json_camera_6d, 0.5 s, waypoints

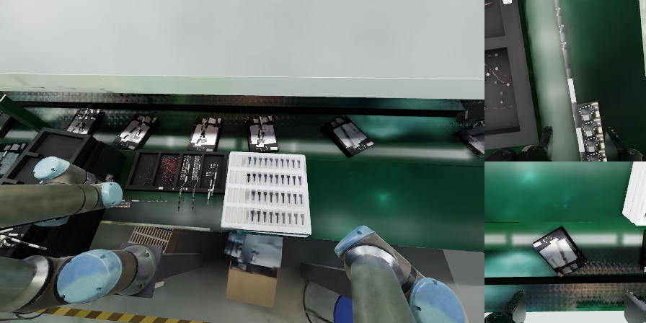R 508 -90 403, 7 -2 100, -100 -6 7, 88. L -559 153 840, 5 43 90, -21 89 -41, 51. Camera 886, -4 -44 -90
{"right": {"position": [0.508, -0.090, 0.403], "rotation": [-0.054, 0.998, 0.027, -0.996, -0.056, 0.065], "gripper": 0.088}, "left": {"position": [-0.559, 0.153, 0.840], "rotation": [0.975, 0.173, -0.137, -0.215, 0.886, -0.411], "gripper": 0.051}}

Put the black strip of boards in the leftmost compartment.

{"right": {"position": [0.508, -0.090, 0.403], "rotation": [-0.054, 0.998, 0.027, -0.996, -0.056, 0.065], "gripper": 0.088}, "left": {"position": [-0.591, 0.173, 0.849], "rotation": [0.999, 0.001, -0.050, -0.022, 0.903, -0.430], "gripper": 0.053}}
